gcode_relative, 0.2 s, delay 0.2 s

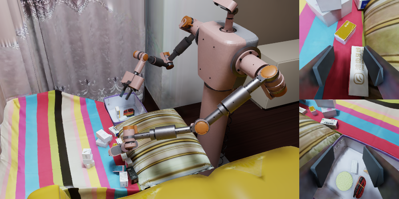R 523 -266 134, 62 36 -70, 51 -86 1, 42. L 657 102 42, 5 -69 -72, -99 -11 3, 43. Camera 863 1184 1122, -28 -78 -56, -94 33 0

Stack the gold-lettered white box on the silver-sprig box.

T1 G91 G1 X0.0 Y0.0 Z0.0 A0.0 B0.0 C0.0 S41.3
T2 G91 G1 X-3.5 Y2.4 Z-0.4 A0.9 B-0.3 C-0.5 S41.5
